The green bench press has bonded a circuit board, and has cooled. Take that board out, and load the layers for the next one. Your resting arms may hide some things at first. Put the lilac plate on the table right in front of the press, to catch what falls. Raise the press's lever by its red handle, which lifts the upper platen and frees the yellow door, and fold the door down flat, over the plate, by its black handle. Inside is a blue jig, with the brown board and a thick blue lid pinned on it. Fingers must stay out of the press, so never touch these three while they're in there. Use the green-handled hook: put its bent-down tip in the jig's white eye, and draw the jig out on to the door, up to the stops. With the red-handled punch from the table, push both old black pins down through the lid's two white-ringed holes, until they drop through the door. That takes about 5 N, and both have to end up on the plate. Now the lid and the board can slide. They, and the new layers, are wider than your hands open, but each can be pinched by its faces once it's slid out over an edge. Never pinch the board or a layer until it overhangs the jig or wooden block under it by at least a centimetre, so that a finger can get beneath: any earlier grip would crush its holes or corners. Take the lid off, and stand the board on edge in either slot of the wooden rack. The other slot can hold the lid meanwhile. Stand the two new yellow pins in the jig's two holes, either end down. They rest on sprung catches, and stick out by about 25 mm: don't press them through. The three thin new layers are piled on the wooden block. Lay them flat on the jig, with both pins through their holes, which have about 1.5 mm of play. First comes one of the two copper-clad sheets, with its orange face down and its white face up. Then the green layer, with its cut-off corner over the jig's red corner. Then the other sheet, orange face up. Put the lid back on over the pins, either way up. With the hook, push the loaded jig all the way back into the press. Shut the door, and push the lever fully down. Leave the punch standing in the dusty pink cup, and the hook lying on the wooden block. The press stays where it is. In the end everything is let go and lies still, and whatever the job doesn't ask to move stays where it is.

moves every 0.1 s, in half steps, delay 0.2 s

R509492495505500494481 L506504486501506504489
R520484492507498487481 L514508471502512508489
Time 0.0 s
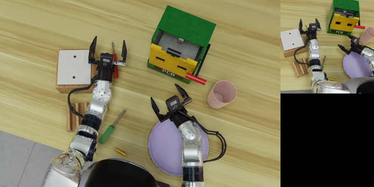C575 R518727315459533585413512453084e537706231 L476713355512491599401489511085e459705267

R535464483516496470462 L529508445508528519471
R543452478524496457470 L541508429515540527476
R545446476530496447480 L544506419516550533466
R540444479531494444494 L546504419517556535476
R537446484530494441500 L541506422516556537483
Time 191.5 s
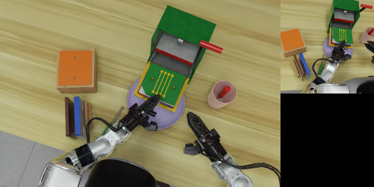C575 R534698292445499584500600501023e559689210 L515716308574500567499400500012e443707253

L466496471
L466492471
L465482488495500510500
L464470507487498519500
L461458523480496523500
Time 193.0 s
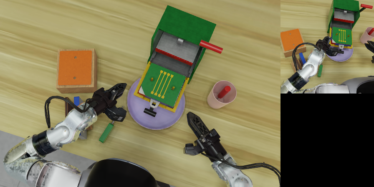C575 R534698292445499584500600501023e559689210 L488703314561548563534412533012e422690260

L428480531488492516500
L422482531487492519500
L421486529490492514515
L417492528491494511515
L416492526493494511508
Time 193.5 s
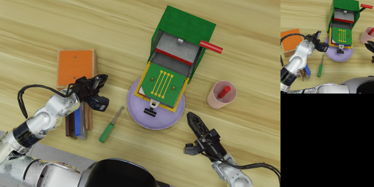C575 R534698292445499584500600501023e559689210 L475700318553562558544421544015e417681261

L416492526496494508510
L413498523498494507510
L425498521500496506506
L426502519503498503519
L421510516503498501519
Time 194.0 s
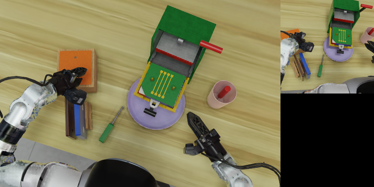C575 R534698292445499584500600501023e559689210 L458702321547570554548428550035e414676257

L433510512503498501510
L433516512505500503510
L430526509504502501510
L442522508503500501505
L449528503502502499519
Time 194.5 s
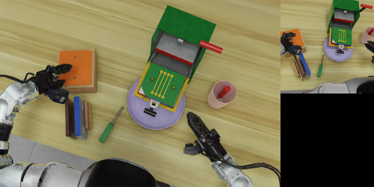C575 R534698292445499584500600501023e559689210 L445706323548569554549428549060e414675255

L450536501504504499519
L449550499502506499514
L459554496498508501505
L469540495497506503500
L477536493493506504500
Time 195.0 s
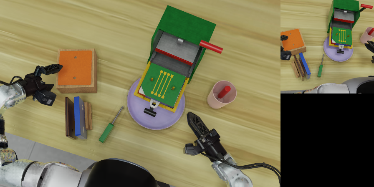C575 R534698292445499584500600501023e559689210 L436715324552567553549426545083e415677258

L484532495493506504500
L487530498493506504500
L486526494494502506500
L486522496494502506500
L490514501495502506500
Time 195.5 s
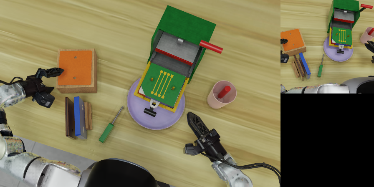C575 R534698292445499584500600501023e559689210 L435722323555569547553428544084e418679265

L489514504495502506500
L487516500494502506500
L487516500494502506500
L487510498495500504500
L486506496
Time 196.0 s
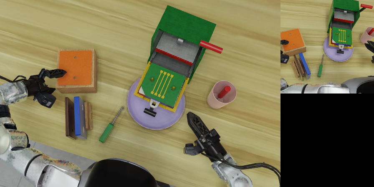C575 R534698292445499584500600501023e559689210 L435726324555572542557430543084e420678269

L487500500
L489496504
L489496504
L489494504
L490494503
